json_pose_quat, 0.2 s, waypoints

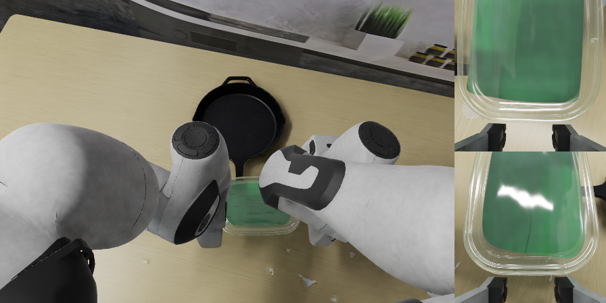R 424 -88 101, -5 22 -97, 97 24 0, 39. L 380 95 101, 1 -6 -100, -97 -24 0, 39. Camera 97 3 946, 43 9 -90, 21 -98 0
{"right": {"position": [0.424, -0.088, 0.101], "rotation": [0.090, -0.614, -0.781, -0.073], "gripper": 0.039}, "left": {"position": [0.380, 0.095, 0.101], "rotation": [0.018, 0.786, -0.618, 0.022], "gripper": 0.039}}

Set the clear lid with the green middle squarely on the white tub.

{"right": {"position": [0.415, -0.029, 0.101], "rotation": [0.096, -0.608, -0.784, -0.075], "gripper": 0.041}, "left": {"position": [0.371, 0.145, 0.104], "rotation": [0.007, 0.791, -0.611, 0.014], "gripper": 0.041}}
